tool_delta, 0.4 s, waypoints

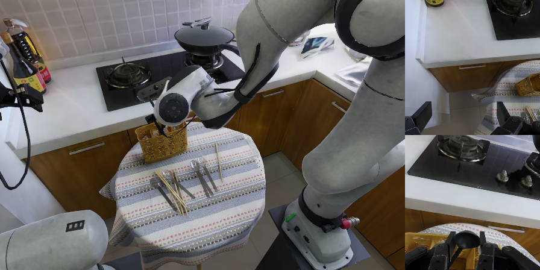R -148 575 656, -22 66 72, 87 -20 46, 37. L -452 379 431, -13 86 49, 95 -4 31, 87. Camera 791, 0 73 68, 100 0 0

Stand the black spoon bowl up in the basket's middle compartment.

R470489535502492499464 L500500500
